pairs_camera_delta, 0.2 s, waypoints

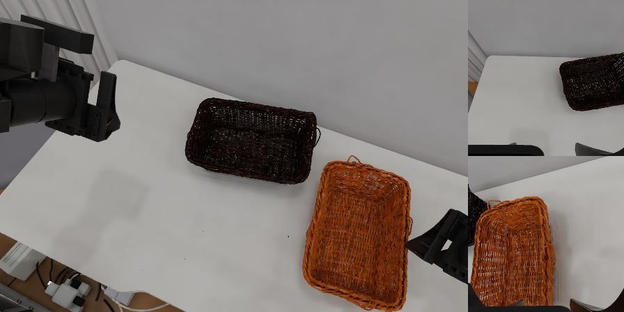R 358 184 679, -17 -17 97, 86 46 23, 56. L -231 -61 596, 27 -23 94, 93 33 -19, 73. Camera 802, 0 -52 -85

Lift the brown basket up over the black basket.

R: position x=-4 y=-2 z=+28 rotation rx=-0.3 ry=-0.1 rz=+0.1 grip=-1 | L: position x=+0 y=+0 z=+0
